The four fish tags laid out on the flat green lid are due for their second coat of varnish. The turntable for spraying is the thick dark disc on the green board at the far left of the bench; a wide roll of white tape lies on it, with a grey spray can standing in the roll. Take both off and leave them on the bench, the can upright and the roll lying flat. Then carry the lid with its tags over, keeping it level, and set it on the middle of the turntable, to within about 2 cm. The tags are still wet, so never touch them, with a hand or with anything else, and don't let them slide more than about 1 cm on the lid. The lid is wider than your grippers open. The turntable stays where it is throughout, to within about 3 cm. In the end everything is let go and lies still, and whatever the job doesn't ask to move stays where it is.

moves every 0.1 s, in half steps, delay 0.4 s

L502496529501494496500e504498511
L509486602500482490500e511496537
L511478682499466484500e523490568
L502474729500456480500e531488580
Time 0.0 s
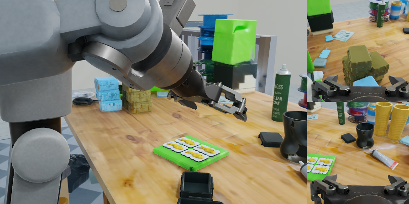C516 R530545394555559559573501431103e399515341 L443542595583556499498502400104e313515540

L488480716500458482500e531488569
L484490652500470490500e523492547
L489498565499486496500e511496518
L497500514
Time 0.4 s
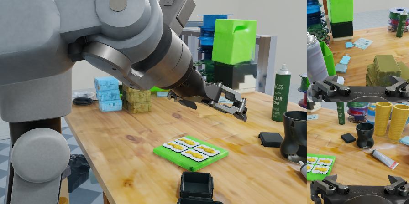C516 R530545394555559559573501431103e399515341 L446537626587547517518502402104e316513548

hold
hold
hold
hold
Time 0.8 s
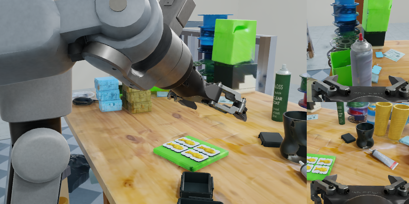C516 R530545394555559559573501431103e399515341 L444535645586542528531500405104e320512556

L522510511
L547520519
L560522518502502500493
L553520519502500500493e526476544
L546520517500500500481e522474541
L540526512500502502484
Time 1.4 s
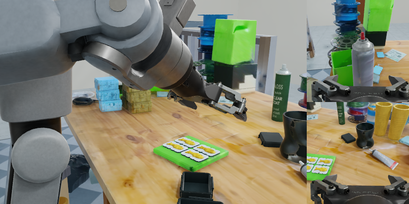C516 R530545394555559559573501431103e399515341 L449538647586542529532500405104e322511559

L521516508498500502460
L507502504500500500460
L502498502500500500460
L502498500500500500460
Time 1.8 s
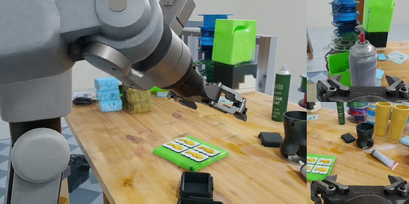C516 R530545394555559559573501431103e399515341 L458542651586542529531501405085e326508566

L502496502500500500460
L502496500500500500460
L502468502
L502440502
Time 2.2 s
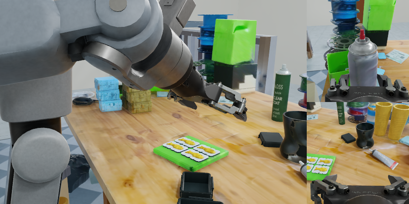C516 R530545394555559559573501431103e399515341 L459543651586542528531500405058e327508568

L508408500
L514398493
L530394483e509470516
L542398474e512464521
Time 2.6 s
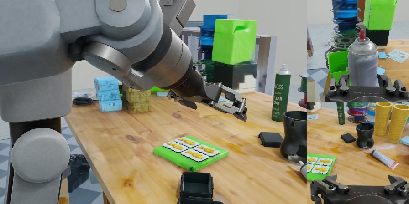C516 R530545394555559559573501431103e399515341 L458538652585544529532500405058e328507569

L542422472
L536434474
L521462486
L510480492e500484502
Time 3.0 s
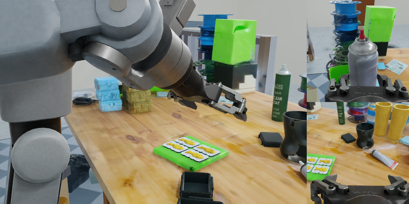C516 R530545394555559559573501431103e399515341 L462520651586543529533499405058e329505571

L502494498e496484497
L500496498
L502496498
L502494498
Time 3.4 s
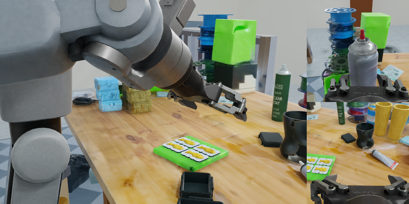C516 R530545394555559559573501431103e399515341 L467510647586543529532500405058e332503574

L502496498
L502496498
hold
hold
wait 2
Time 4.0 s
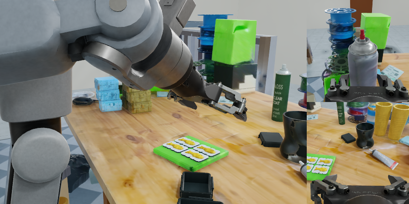C516 R530545394555559559573501431103e399515341 L467510647586543529532500405058e331501574

L511502498e505496505
L542506496504504501490e520490522
L586512486507508504490e544480543
L622526479507510504490e568472560
L652538465507514504490e590470569
L674554446507514504490e612472573
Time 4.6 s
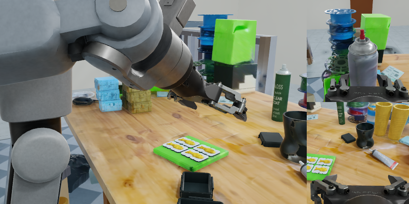C516 R530545394555559559573501431103e399515341 L470510647586542529531501405058e333500576

L688566425506514503490e631476569
L689582399504514503490e647484560
L682594381502514502490e654496547
L667606364499514504490e659506531
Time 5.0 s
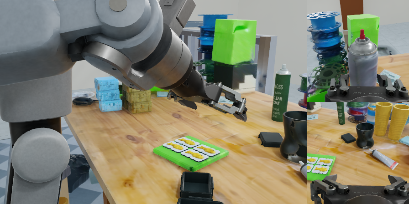C516 R530545394555559559573501431103e399515341 L503515639588541523522508403058e353494589

L649608356498510502490e654516514
L622604355498508502490e642522501
L594596362495506503490e624526490
L570580383495504503490e601526485
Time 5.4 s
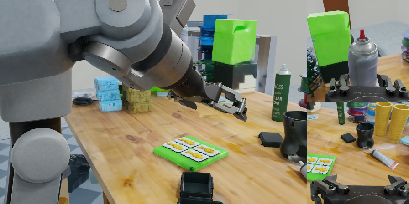C516 R530545394555559559573501431103e399515341 L538530617590541516513510401058e379492599

L548562414e574522484
L526538452500502502490e543514490
L509516487e513504496
L502502511
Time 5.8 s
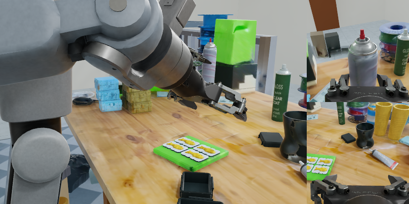C516 R530545394555559559573501431103e399515341 L563549586590542509507507400058e407496600

L500502508
L499500506
L499500506
L499500506
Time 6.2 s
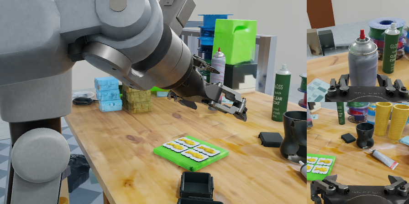C516 R530545394555559559573501431103e399515341 L567556576590543507505506400058e416499598

L499500506
L499498504
L501498504
hold
hold
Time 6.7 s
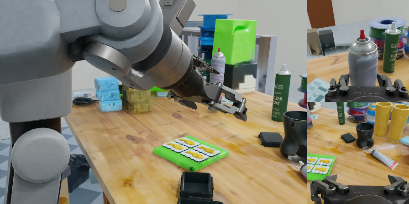C516 R530545394555559559573501431103e399515341 L567556577590543507505506400058e416499598

hold
hold
L500504498
L500508498
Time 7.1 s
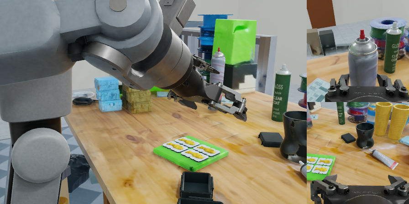C516 R530545394555559559573501431103e399515341 L567556577590543508506506400058e416499598

L500512498
L498514498
L499514496e511482498
L500514498e513478498
L502510498
L502506500
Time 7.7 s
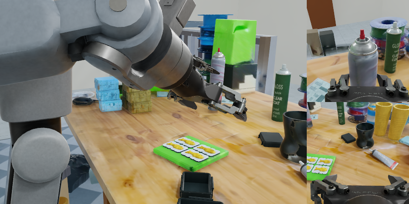C516 R530545394555559559573501431103e399515341 L567557578590543508506506400058e416499597

L500510498
L501512496
L499516496498500500490
L496518497e509488498
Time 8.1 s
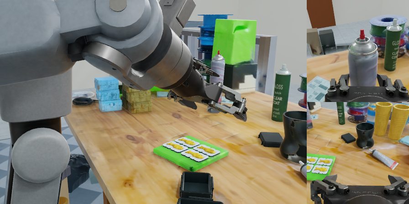C516 R530545394555559559573501431103e399515341 L567559578590543508505506400058e418497597

L496518497e509486498
L500500500500500500490
hold
hold
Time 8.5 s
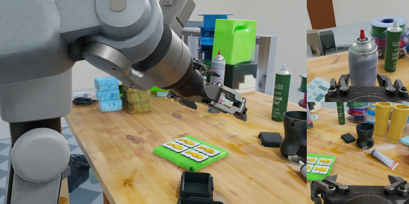C516 R530545394555559559573501431103e399515341 L568559578591541508506505400058e418497597

hold
L500502500500500500533
L500502500500500500533
L498504500500500500528
L498504500500500502510
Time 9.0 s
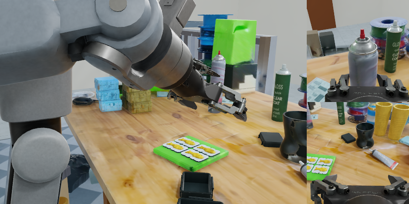C516 R530545394555559559573501431103e399515341 L568559578591541508506506400058e419495597

L498504500
hold
hold
hold
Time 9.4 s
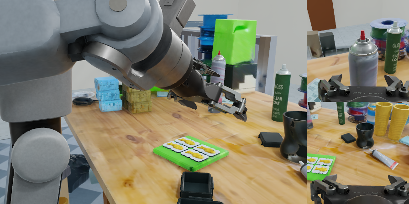C516 R530545394555559559573501431103e399515341 L568559578591541508506506400090e418495597

L480482498
L460462496
L448438496
L443426491
L451412501500502498484
L460410504500502498484
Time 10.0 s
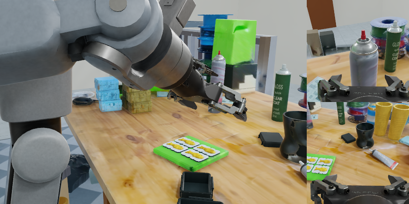C516 R530545394555559559573501431103e399515341 L565557578591542508506506400090e415494598

L467406512500502498475
L469404512500502498483
L473416513500500498480
L478428510500500498488
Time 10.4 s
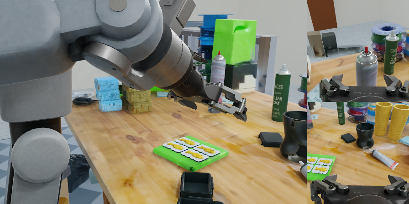C516 R530545394555559559573501431103e399515341 L554542580590542508506506400081e402489600

L487462504500502500493
L498484500
hold
hold
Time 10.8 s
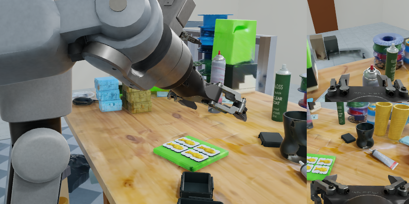C516 R530545394555559559573501431103e399515341 L548525583591541508506506400055e393486600

hold
L488512522498494502500e488506500
L452540578493480507500e456518497
L398582647485462513500e412532493
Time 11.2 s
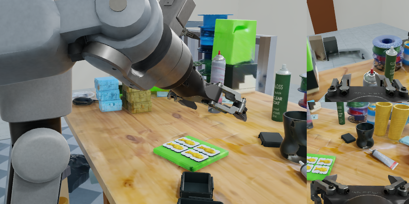C516 R530545394555559559573501431103e399515341 L547522583591541507505506400051e388486600

L340614691482450521500e378536480
L288632705481442525500e358532466
L252628694482438527500e353520449
L231618663484442528500e362504436
L246590621487450524500e381494434
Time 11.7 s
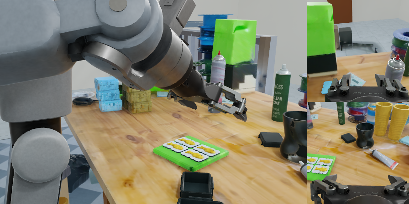C516 R530545394555559559573501431103e399515341 L532533605585548521525500403051e378489599

L288566583490460520500e410488441
L372534540495476513500e450490464
L453512513499490504500e482496486
L494502497
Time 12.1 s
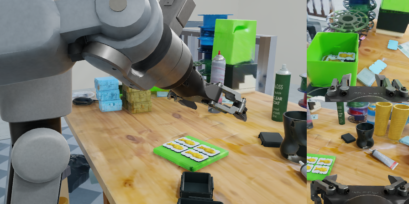C516 R530545394555559559573501431103e399515341 L473560647555568548567498426051e348492588

L501502496
L501502496
L500502498
L500502498
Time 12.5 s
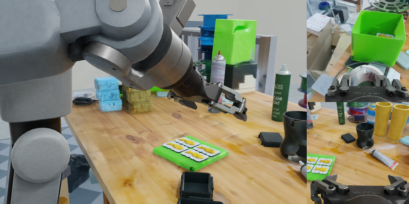C516 R530545394555559559573501431103e399515341 L457564652546572552575500434051e339491582

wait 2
L508506471
L517508442
L529520436500504502500
L534530452
L529538485
L524540511
L519538530500500500492
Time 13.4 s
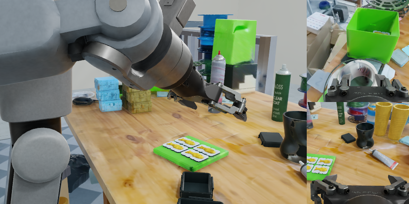C516 R530545394555559559573501431103e399515341 L459566646546572553575500434051e340491582

L518536532500500502492
L508520522500498502460
L500504510502498500460
L497500504500500500469
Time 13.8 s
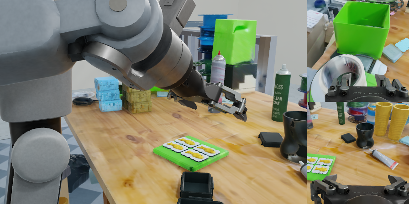C516 R530545394555559559573501431103e399515341 L465573643547572551574500433050e345491586

L498502502500500500484
L498502502500500500484
L498502502500500500484
L502468500
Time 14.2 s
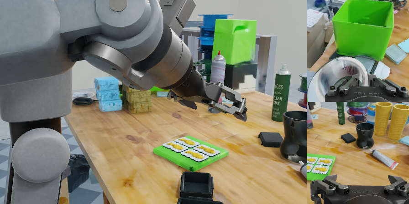C516 R530545394555559559573501431103e399515341 L467576646546572552574500433018e349491588

L507432497
L536396493
L554386484
L562384477
L559384479
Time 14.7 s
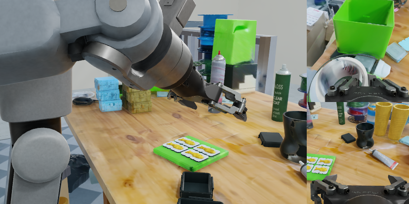C516 R530545394555559559573501431103e399515341 L466571646545573551574501433018e349492588

L552398482
L546408485
L525446495
L512474502
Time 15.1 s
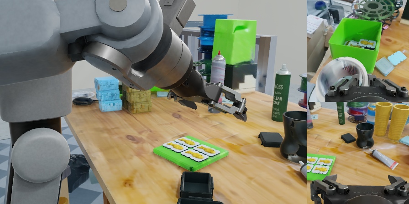C516 R530545394555559559573501431103e399515341 L475553642545573551575501434018e351493590

L501494504
L502494502
L502494502
L502494502
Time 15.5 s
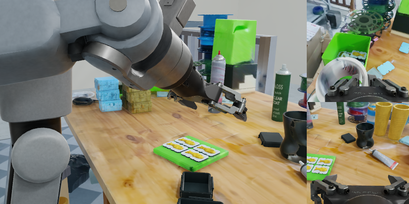C516 R530545394555559559573501431103e399515341 L482540639546572551574500433018e357493593

L502494502
L502496502
L502496500
hold
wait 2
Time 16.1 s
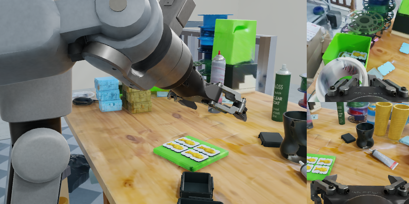C516 R530545394555559559573501431103e399515341 L481539640546572551574500433018e357493593

hold
L516506489500504500490e511498504
L559526459502514500490e538496516
L611554412504528503490e572494528
L648582358505544505490e605492535
L664598308506556503490e630492532
L659612262506566503490e646492523
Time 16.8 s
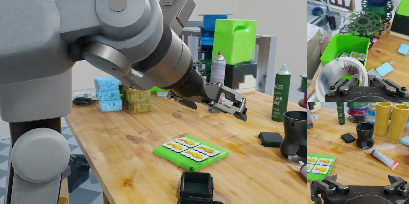C516 R530545394555559559573501431103e399515341 L487540637549571551572500430018e363492594

L634624223504574503490e661494509
L593626202504576503490e660498495
L548620204502576502490e655500479
L507610218499572504490e639502468
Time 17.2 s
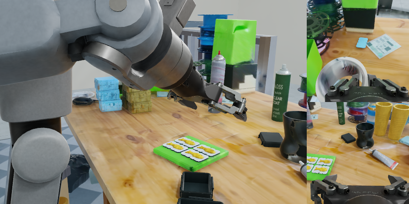C516 R530545394555559559573501431103e399515341 L517554606563569536546504411018e382491599

L475592267499562504490e615502466
L460570321499548506490e584502468
L467544400499528504490e549502479
L483518460500512502490e518502493
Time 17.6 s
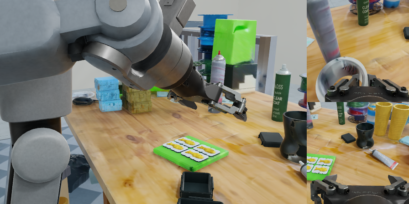C516 R530545394555559559573501431103e399515341 L536580538572569494486507401018e417490597

L493508495
L496502497
L496504497
L496504497
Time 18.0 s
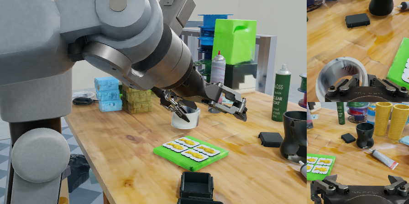C516 R530545394555559559573501431103e399515341 L531589514568570477463505407018e431490592

L496504497
hold
hold
L498504500
L500508500
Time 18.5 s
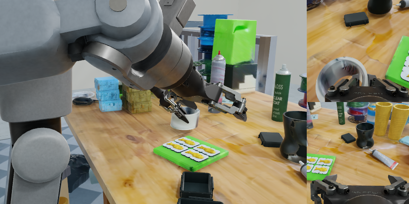C516 R530545394555559559573501431103e399515341 L531589514567570477463505407018e431491592

L500510500
L502512502
L501512504
L501512504
L501512504
L501512504
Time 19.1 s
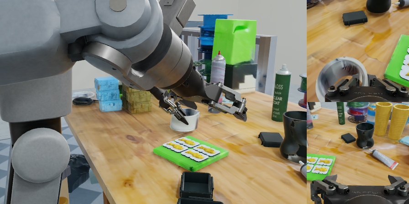C516 R530545394555559559573501431103e399515341 L530591513567570477462505407018e431491592

L501510504
L500500500
L500500500
hold
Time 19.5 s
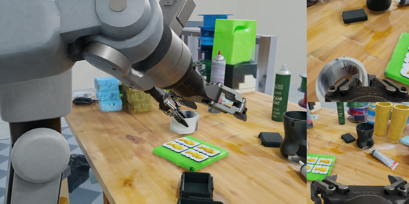C516 R530545394555559559573501431103e399515341 L530593513567570477462505407018e432492592

hold
hold
R502508509498494500500 L500500502500500500529
R504514519496486499500 L500500502500500500529
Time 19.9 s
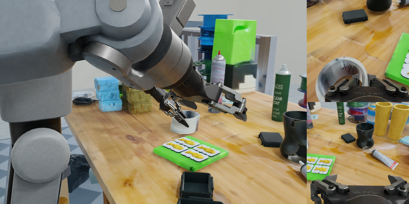C516 R530545394555559559573501431103e400515341 L531593513567570477463505407018e432493592

R504518523496484501500e529454475 L500500502500500500523
R504520519496486501500e529446475 L500500502500500500507
R505524517493486503500
R506520520496484501500
